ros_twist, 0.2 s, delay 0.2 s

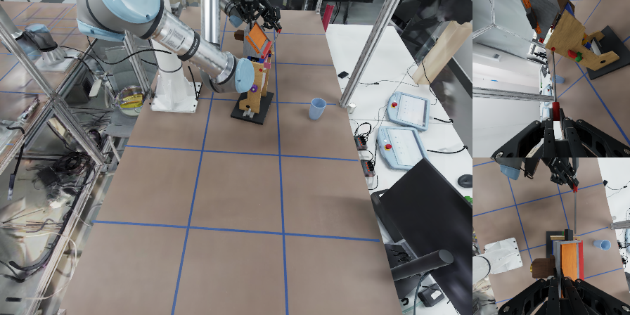R 413 -19 453, 3 -3 -100, 97 -26 4, 7. L 572 243 313, 59 -68 -43, -48 14 -87, 17. Camera 414 -1141 1008, -3 58 -82, 100 6 0

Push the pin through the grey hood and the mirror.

right_twist: {linear: {x: 0.000, y: -0.001, z: -0.010}, angular: {x: 0.00, y: 0.00, z: 0.00}}
right_gripper: {position: 0.000}
left_twist: {linear: {x: 0.000, y: 0.000, z: 0.000}, angular: {x: 0.00, y: 0.00, z: 0.00}}
left_gripper: {position: 0.000}
